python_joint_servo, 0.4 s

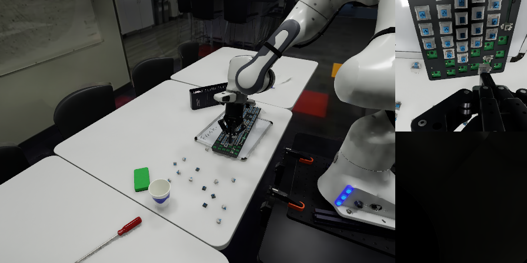R joints -75 45 41 -133 -33 148 -99, 411 -138 78, -9 33 -94, -100 -2 9, 2. Camera 154 567 689, 41 -68 -60, -87 -50 -2
arm.servo_j([-1.306, 0.787, 0.719, -2.319, -0.576, 2.589, -1.724])
arm.gripper.move(0.002)

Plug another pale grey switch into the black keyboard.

arm.servo_j([-1.348, 0.843, 0.744, -2.265, -0.558, 2.528, -1.828])
arm.gripper.move(0.000)
